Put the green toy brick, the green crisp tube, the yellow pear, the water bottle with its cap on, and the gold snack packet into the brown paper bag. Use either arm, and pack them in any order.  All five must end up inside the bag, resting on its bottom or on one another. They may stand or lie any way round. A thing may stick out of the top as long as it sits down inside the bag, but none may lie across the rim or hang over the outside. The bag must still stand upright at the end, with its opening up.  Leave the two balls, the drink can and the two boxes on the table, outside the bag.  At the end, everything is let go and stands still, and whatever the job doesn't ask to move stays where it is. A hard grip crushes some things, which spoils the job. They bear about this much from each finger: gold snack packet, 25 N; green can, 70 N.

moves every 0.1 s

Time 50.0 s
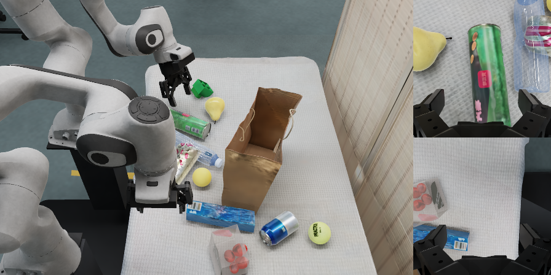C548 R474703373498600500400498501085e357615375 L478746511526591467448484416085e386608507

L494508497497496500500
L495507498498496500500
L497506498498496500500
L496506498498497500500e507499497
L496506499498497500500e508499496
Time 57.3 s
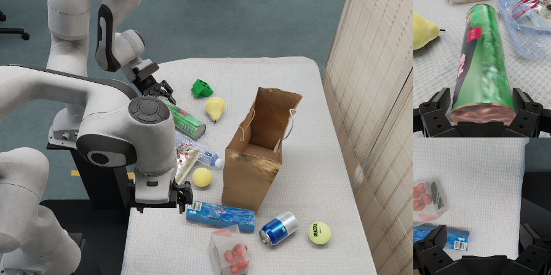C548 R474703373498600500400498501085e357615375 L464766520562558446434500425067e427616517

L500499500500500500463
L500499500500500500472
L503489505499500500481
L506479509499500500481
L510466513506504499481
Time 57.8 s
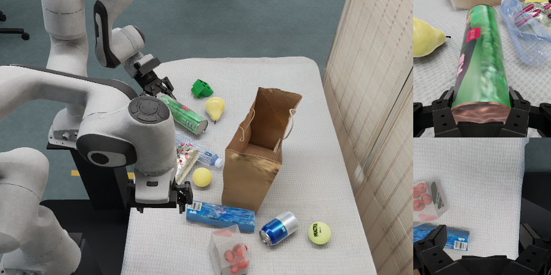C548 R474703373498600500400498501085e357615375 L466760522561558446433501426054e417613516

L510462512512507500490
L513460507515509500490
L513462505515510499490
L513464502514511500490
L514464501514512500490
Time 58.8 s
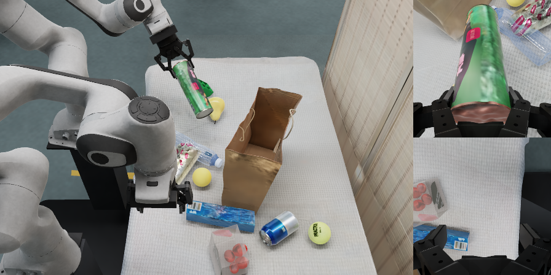C548 R474703373498600500400498501085e357615375 L481723523545579458411533468054e364613502

L519463489512514499490e496501485
L520464487511514499490e500500488
L520465487510514498490
L521466485510515498490
L522465482509516498490
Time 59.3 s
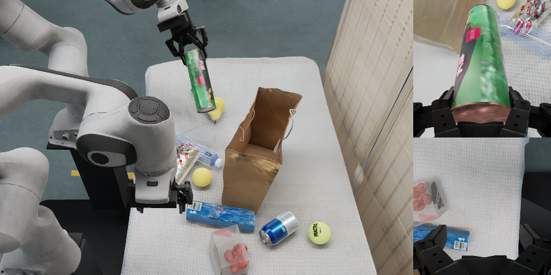C548 R474703373498600500400498501085e357615375 L492704516538585464409541501054e363613498

L523466481509516498490
L523468481509516497490
L523469479508516497490
L523469478507516497490
L524469477507517498490
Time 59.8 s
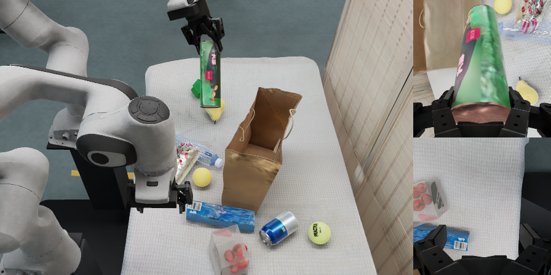C548 R474703373498600500400498501085e357615375 L504687504533589467417544535054e368611499

L524470476508517497490
L524471475507517497490
L524472475507516497490
L525473474506517497490
L526473472506517496490
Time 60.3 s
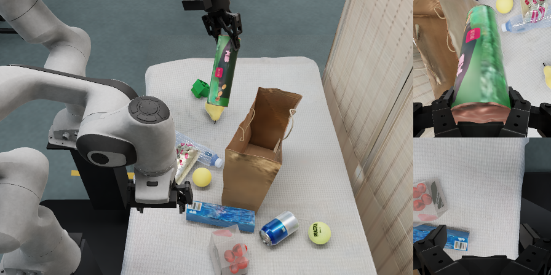C548 R474703373498600500400498501085e357615375 L517672490529591470436542565054e379609500

L525474472505517496490
L525475472506517497490
L523478473505516497490
L521481475504514497490
L516486481503511498490
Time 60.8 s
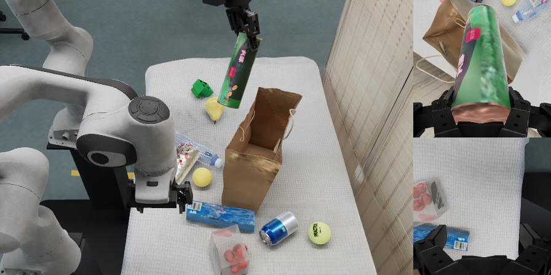C548 R474703373498600500400498501085e357615375 L530659475527591469464539585054e393607500

L516486480503511498490
L518486477504513497490
L517487478503511497490
L517489478503511498490
L518489477503513497490
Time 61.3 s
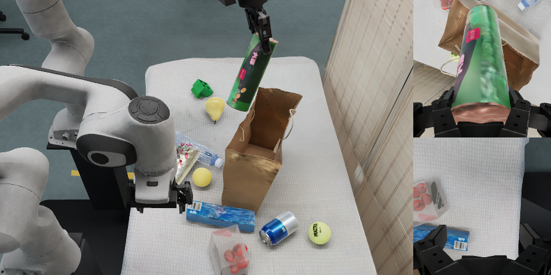C548 R474703373498600500400498501085e357615375 L538652463525592469485535592054e404608498

L518490477503511498490
L518493476503511498490
L518494476504513497490
L517495476503512497490
L515502477502511498490
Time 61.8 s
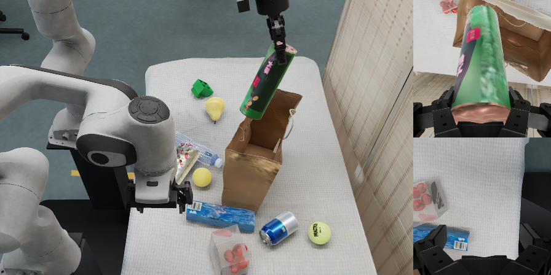C548 R474703373498600500400498501085e357615375 L547650450524592469508530595054e416610494

L513507480502511498490
L512508480502509498490
L509504488501505498490
L504506495
L501510499
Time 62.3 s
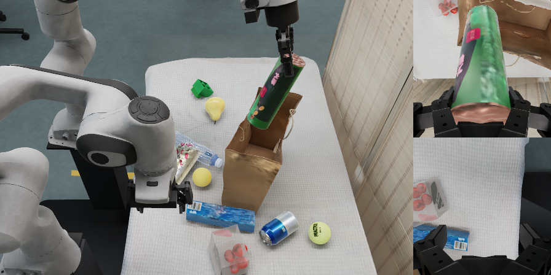C548 R474703373498600500400498501085e357615375 L551653443523592469519528594054e422612492

L500513497
L501509497
L500506498
L500506498
L500508497500501500490
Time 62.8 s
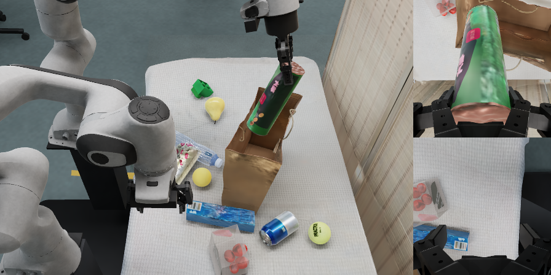C548 R474703373498600500400498501085e357615375 L551658441522592469519527594054e422612492

L501507497
L501505499
L501502500
hold
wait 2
L498515499
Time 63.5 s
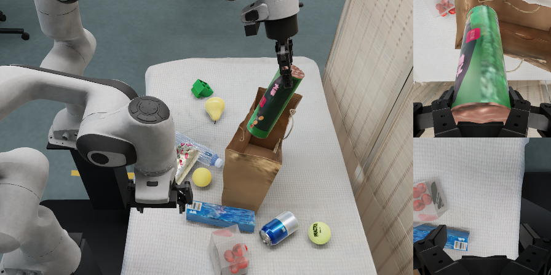C548 R474703373498600500400498501085e357615375 L552660441522592469519527594054e422612492

L496530497
L497527497
L497523497500501499490
L495524497
L493537496
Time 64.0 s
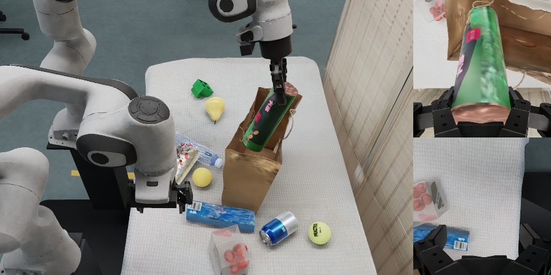C548 R474703373498600500400498501085e357615375 L549675439522592469520527594054e420612491

L497524496
L497519498
L496524497
L494538496
L497526496
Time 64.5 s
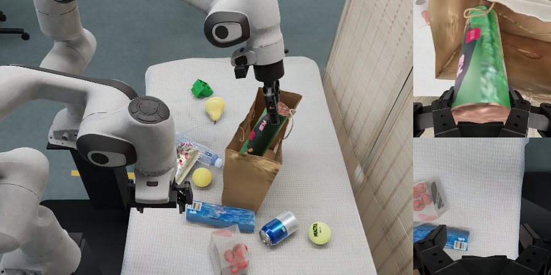C548 R474703373498600500400498501085e357615375 L547690438522592469520527594054e421612491

L498521498
L497525498
L495538497
L498527497
L498522498
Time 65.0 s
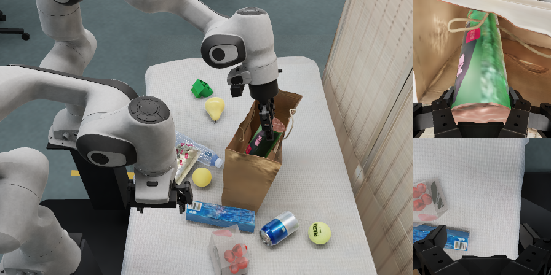C548 R474703373498600500400498501085e357615375 L546704437522592469520527594054e423613490

L497525499
L496536498
L497534498
L498524498
L498518499
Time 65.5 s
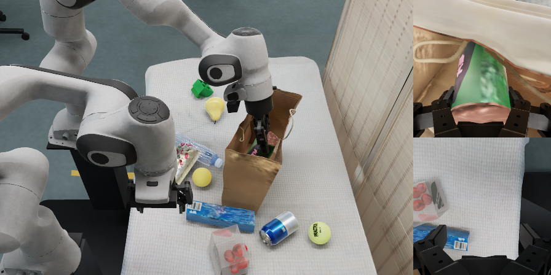C548 R474703373498600500400498501085e357615375 L544718436522592469520527594054e427615488

L499515499
L499513499
L499510499
L499509499
L499508499
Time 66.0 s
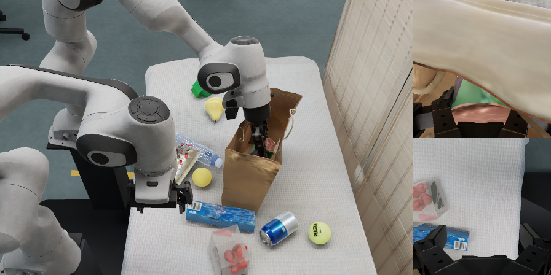C548 R474703373498600500400498501085e357615375 L543724436522592469520527594054e429616488

L500508499
L500507499
L500507499
L499505499
L500502499
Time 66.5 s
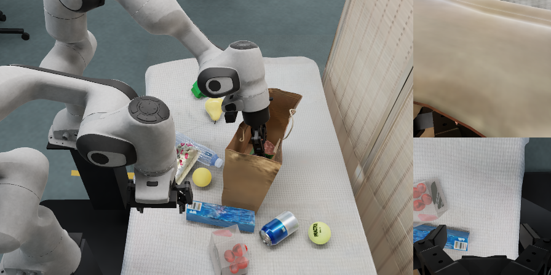C548 R474703373498600500400498501085e357615375 L543727436522592469520527594054e430617487

hold
hold
hold
L500500500500501501520
L500500500500501501520
L503490505500500500520
